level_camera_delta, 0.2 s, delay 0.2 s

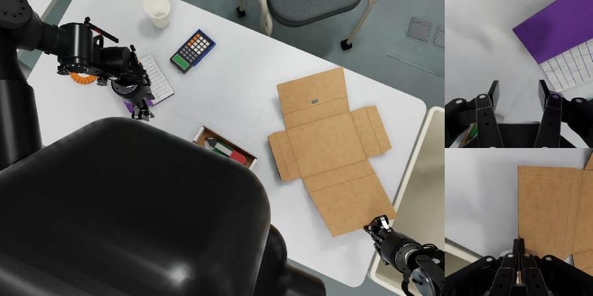R 387 948 -58, -10 95 30, -26 -32 91, 3. L -204 968 280, 15 98 -10, 1 10 100, 52. Camera 1047, 0 99 16, 100 0 0

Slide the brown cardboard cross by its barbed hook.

R464497443465518492497 L395498562506466515520
